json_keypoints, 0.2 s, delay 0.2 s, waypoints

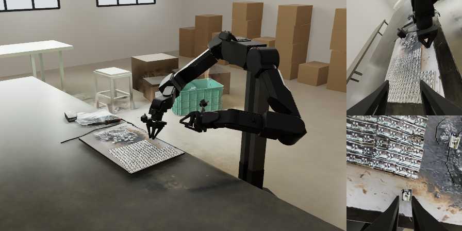R 485 -14 44, 30 16 -94, 49 -87 1, 18. L 393 198 181, 65 -70 -28, -67 -37 -64, 46. Camera 991 1683 803, -32 -88 -34, -94 34 0
{"right": {"points": [449.3, -32.8, 156.3, 476.2, 3.0, 43.4, 494.7, -30.1, 43.7]}, "left": {"points": [314.5, 281.9, 214.1, 370.8, 185.2, 159.7, 415.2, 209.9, 201.8]}}

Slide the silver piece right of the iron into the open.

{"right": {"points": [467.3, -71.6, 207.7, 497.8, -28.7, 95.8, 527.4, -80.9, 100.0]}, "left": {"points": [315.3, 281.6, 214.6, 371.6, 184.9, 160.2, 415.9, 209.4, 202.2]}}
